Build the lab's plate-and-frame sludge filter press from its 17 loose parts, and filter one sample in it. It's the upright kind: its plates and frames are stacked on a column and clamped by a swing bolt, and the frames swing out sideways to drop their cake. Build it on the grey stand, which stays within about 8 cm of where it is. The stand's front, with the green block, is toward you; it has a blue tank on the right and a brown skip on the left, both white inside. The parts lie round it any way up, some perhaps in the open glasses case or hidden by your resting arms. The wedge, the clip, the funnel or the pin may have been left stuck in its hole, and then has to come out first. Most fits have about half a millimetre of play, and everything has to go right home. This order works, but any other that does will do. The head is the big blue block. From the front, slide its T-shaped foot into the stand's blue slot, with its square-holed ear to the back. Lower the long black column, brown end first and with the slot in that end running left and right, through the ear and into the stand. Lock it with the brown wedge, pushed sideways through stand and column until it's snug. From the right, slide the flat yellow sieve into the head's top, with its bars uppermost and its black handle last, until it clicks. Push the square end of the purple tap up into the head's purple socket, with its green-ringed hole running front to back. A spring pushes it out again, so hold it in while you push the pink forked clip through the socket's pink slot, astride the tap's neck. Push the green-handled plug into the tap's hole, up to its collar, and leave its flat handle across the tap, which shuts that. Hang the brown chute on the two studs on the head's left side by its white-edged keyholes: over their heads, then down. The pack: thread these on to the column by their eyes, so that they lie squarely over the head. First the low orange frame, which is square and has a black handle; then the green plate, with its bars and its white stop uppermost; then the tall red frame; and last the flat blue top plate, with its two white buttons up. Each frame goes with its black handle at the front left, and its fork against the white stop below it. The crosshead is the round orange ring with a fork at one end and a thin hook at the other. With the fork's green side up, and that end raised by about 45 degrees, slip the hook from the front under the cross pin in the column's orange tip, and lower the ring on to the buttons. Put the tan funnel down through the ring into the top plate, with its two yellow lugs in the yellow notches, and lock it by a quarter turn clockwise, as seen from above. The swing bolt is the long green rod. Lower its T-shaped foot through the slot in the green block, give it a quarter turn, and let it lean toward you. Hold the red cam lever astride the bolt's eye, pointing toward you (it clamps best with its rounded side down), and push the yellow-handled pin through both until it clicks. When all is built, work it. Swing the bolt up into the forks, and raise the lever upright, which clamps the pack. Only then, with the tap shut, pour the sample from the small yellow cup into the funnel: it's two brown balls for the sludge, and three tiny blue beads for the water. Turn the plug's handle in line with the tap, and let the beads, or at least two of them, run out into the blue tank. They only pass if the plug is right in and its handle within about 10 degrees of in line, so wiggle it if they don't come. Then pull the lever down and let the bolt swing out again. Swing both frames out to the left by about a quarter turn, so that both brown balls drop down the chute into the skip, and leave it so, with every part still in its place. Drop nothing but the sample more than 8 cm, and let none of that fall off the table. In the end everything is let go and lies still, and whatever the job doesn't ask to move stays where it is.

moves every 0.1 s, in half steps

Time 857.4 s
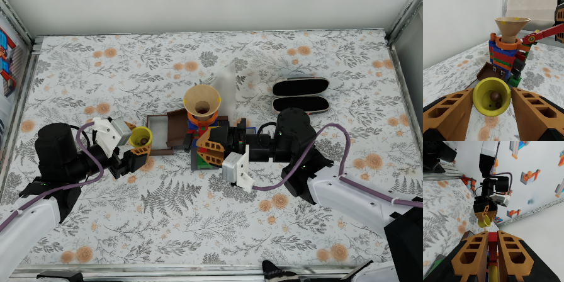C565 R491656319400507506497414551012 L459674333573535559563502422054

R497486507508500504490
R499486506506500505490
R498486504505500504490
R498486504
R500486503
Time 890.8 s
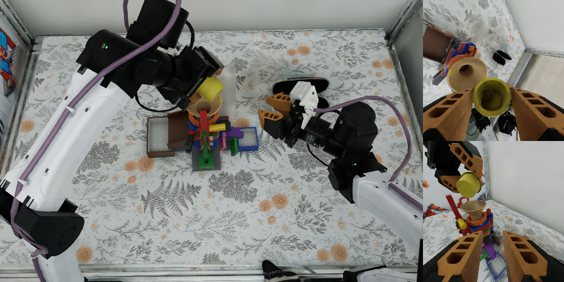C565 R526656342418511556557504582029 L497642347552579533563438547054

L502528486473504483490
L503532488473506483490
L502534489473504483490
L501532492476504483490
L503530493476504483490
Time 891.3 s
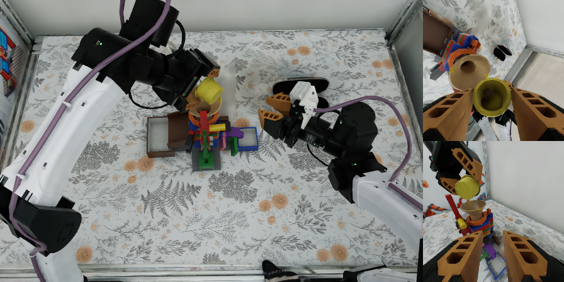C565 R526657342418511556557504582029 L497644346559577525558439553054

L505522497479504481490
L504518499480504480490
L504518499480504482490
L506516501482504481490
L507514500482504481490
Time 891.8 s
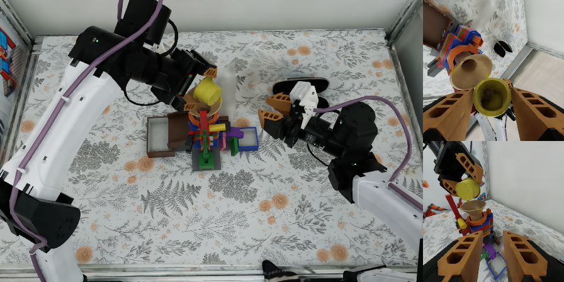C565 R526657342418511556557504582029 L496646346564575519554439558054

L506510498480504480490
L504510499479504478490
L504512502479504478490
L506512501478504476490
L504510499477504475490
